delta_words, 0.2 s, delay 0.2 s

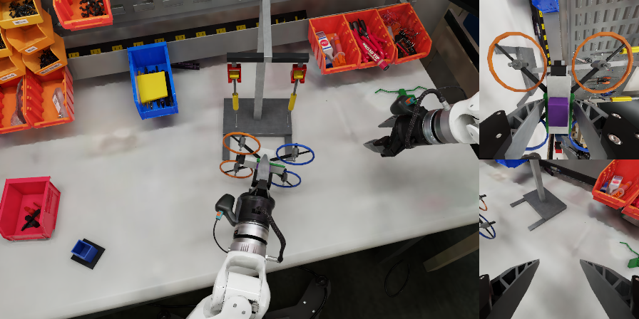R 325 785 483, -45 81 39, 65 0 76, 65. L 57 770 402, 19 4 98, 10 -99 2, 39. Camera 916, 0 88 47, 100 0 0

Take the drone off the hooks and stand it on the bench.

R right 32 down 17 away 33 cw 17 open 1 L left 4 up 13 near 22 tipaway 1 cw 14 tipleft 11 close 39
